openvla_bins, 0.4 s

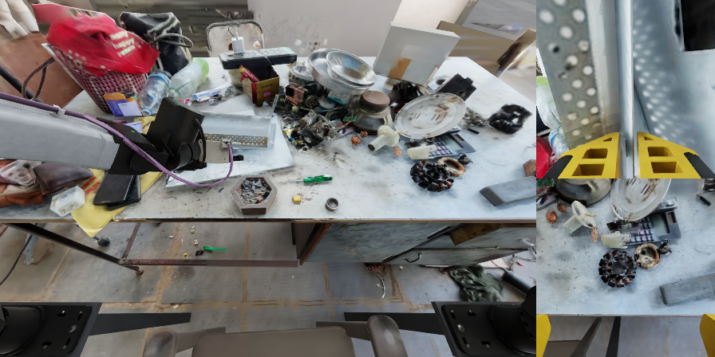R 475 -136 253, -1 8 100, 100 -1 1, 93. L -183 -90 534, 4 -26 96, -5 96 26, 7. Camera 440, 0 -58 -82

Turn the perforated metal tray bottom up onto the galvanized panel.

128 128 128 128 128 128 255 128 135 137 126 127 128 13
